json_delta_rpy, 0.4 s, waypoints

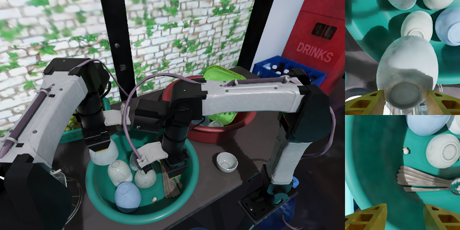R 178 -10 183, 1 18 -98, 100 -1 1, 35. L 333 137 225, 12 5 -99, -99 7 -11, 40. Camera -87 117 651, 65 -36 -67, -48 -88 0

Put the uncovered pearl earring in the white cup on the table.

{"right": {"position": {"x": 8.3, "y": 44.5, "z": -41.5}, "rotation": {"roll": 2.7, "pitch": 1.2, "yaw": 0.8}, "grip": 0.38}, "left": {"grip": 0.00}}
